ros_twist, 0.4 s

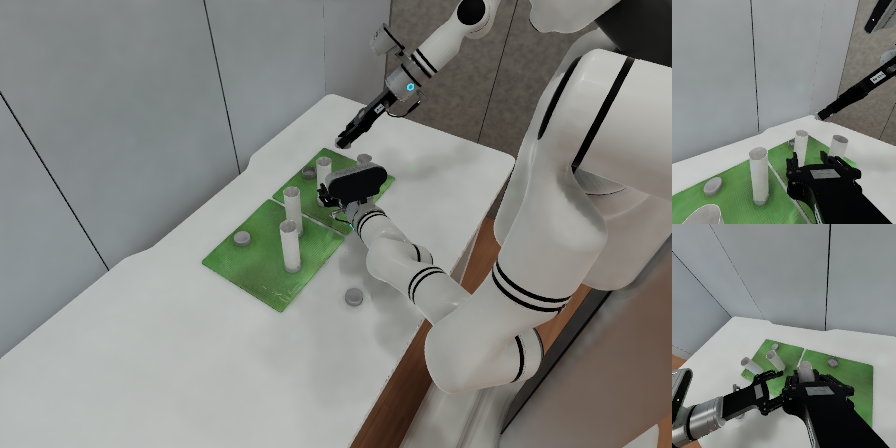R 421 -79 190, 51 51 -69, 46 -84 -28, 34. L 400 -13 121, 73 -58 -35, -60 -80 7, 49. Camera 22 571 747, 37 -57 -73, -84 -54 0

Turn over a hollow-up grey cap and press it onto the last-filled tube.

right_twist: {linear: {x: 0.014, y: -0.006, z: -0.027}, angular: {x: -0.32, y: -0.30, z: 0.10}}
right_gripper: {position: 0.024}
left_twist: {linear: {x: 0.019, y: -0.020, z: -0.033}, angular: {x: 0.15, y: 0.03, z: 0.06}}
left_gripper: {position: 0.049}
